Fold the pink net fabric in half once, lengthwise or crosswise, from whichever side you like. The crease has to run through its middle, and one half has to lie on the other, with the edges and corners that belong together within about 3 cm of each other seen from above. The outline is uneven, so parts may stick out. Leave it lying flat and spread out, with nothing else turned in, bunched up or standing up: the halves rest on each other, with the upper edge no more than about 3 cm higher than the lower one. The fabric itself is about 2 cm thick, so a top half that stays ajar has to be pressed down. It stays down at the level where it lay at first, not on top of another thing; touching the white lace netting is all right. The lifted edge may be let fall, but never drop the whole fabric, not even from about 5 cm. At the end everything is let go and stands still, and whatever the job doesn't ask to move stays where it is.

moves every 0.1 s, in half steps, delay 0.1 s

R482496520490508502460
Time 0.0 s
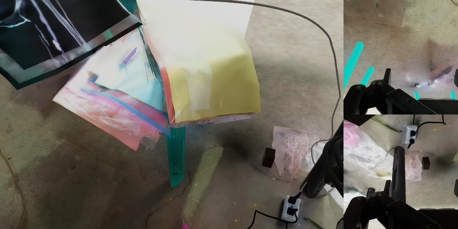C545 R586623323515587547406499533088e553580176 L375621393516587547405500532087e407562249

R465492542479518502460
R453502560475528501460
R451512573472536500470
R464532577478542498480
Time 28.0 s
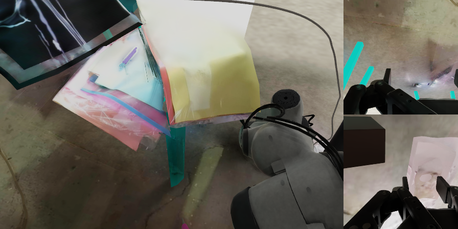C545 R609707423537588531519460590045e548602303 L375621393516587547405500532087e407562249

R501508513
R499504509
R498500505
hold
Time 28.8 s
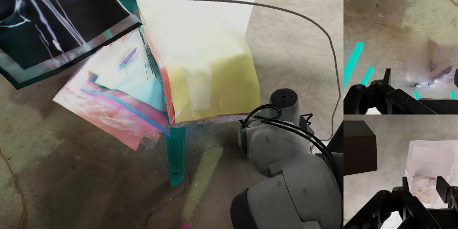C545 R609708425537588531520460590045e549604304 L375621393516587547405500532087e407562249

R502496495
R502498495
R500498496
R500498496
R500498496
R499498492498500501460
R496498491498500501460
R497498493498500501460
R495496493500500500470
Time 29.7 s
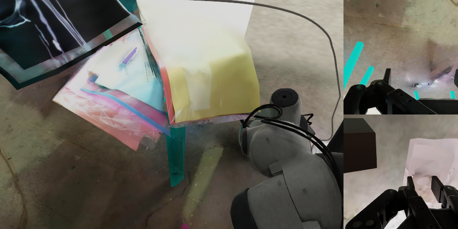C545 R609708425537588530520461590021e549604304 L375621393516587547405500532087e407562249

R495496493500500500479
R495496493500500500489
R495498493500500500492
R496498495500500500492
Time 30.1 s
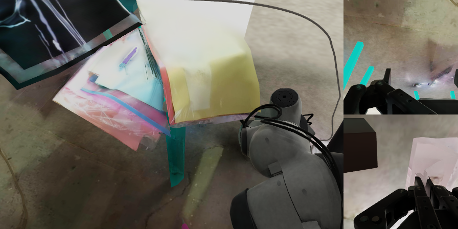C545 R609708424537588530520461590009e548604304 L375621393516587547405500532087e407562249

R497476499509506501492
R501454504519514503492
R504436511529516502492
R505428517532518500492
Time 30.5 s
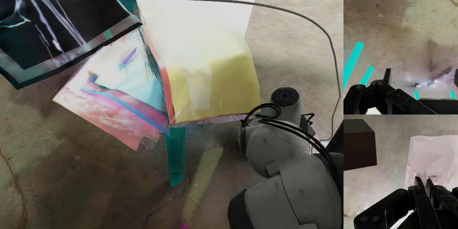C545 R609703424537587533524456587009e547602302 L375621393516587547405500532087e407562249

R505450513526512501492
R503474507517508500492
R502492506511504500492
R504498505508504499492
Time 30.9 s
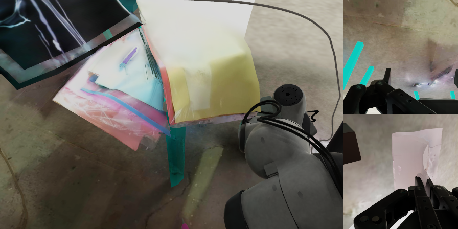C545 R609697425538584538528450582009e545600300 L375621393516587547405500532087e407562249

R503498507507502497492
R503498507507502497492
R501500508
R502502506
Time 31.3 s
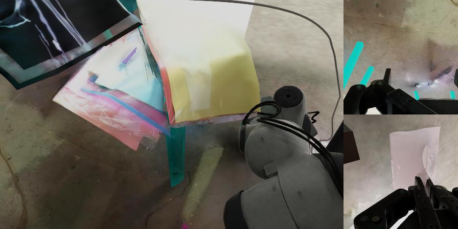C545 R610697425539583540529447580009e545599300 L375621393516587547405500532087e407562249

R502502506
R501502504
R501504504
R501504504
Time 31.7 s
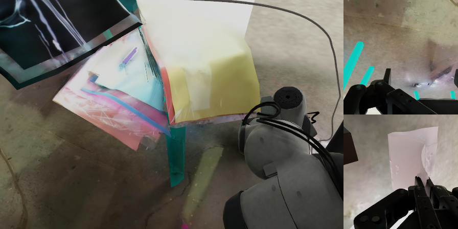C545 R610697426539582541529447579009e545600300 L375621393516587547405500532087e407562249

R501504504
R501502504
hold
R500498504
R500498504
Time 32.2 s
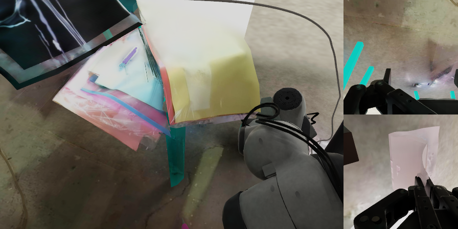C545 R610697426540582541529447579009e544600300 L375621393516587547405500532087e407562249

R500498504
hold
hold
hold
hold
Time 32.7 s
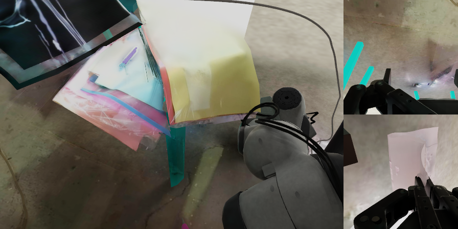C545 R609697426540582541529446579009e544600300 L375621393516587547405500532087e407562249

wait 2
R507482512513506499492
R512466525525510497492
R517460543533514496492
R518466551535514495492
R511480539526510496492
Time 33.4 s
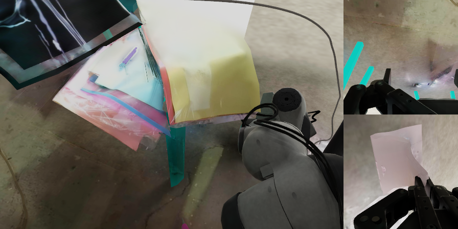C545 R612691431544576549532436570009e544602301 L375621393516587547405500532087e407562249

R511500539514510499492
R510512537504508500492
R511514539501508502492
R509514529499506503492
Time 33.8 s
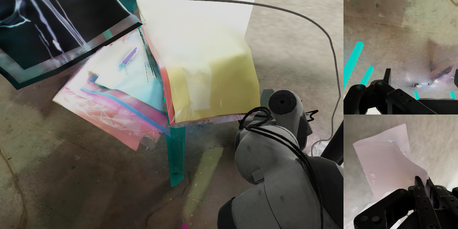C545 R613692436547572551533432566009e543607303 L375621393516587547405500532087e407562249

R510514524497506503492
R508516520497504503492
R507516519495504504492
R507518517495504504492
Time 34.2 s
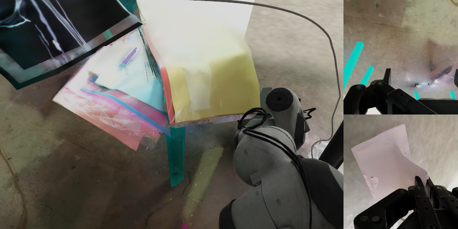C545 R614693439547572550534432566009e544612305 L375621393516587547405500532087e407562249

R508518516493506505492
R508516516494506502492
R508512516494504502492
R507508512
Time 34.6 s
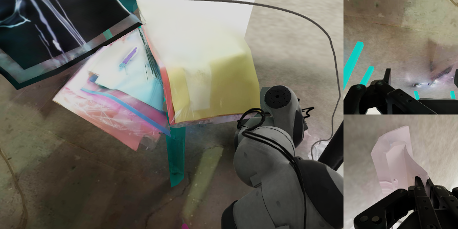C545 R615696441548573548535434567009e545615307 L375621393516587547405500532087e407562249

R505504507
R505500502
R504498500
R504498499
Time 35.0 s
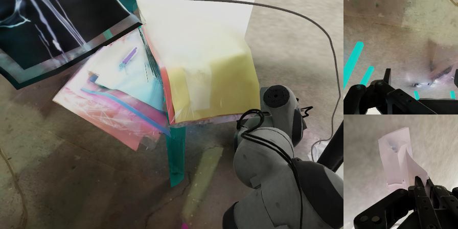C545 R615697442548573548534434567009e546617307 L375621393516587547405500532087e407562249

R506498498
R504498499
hold
hold
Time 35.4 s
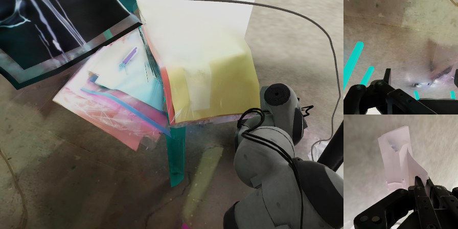C545 R615696442548574546536435567009e546617307 L375621393516587547405500532087e407562249

hold
hold
hold
hold
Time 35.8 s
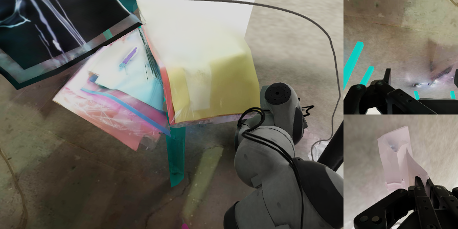C545 R615696442548575546537435567009e546616307 L375621393516587547405500532087e407562249

R492486480507492497492
R486472458513484495492
R479456435512484493492
R469446411507488495492
R457454392499490503492
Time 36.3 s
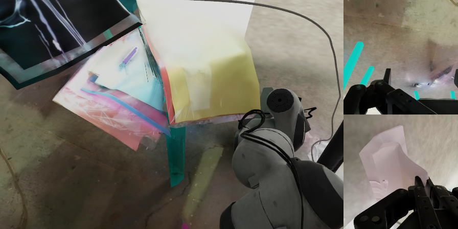C545 R615692439548570553530430564009e543612304 L375621393516587547405500532087e407562249

R455462380496490506492
R467476399494492507492
R467494395490490506492
R466508391484488508492
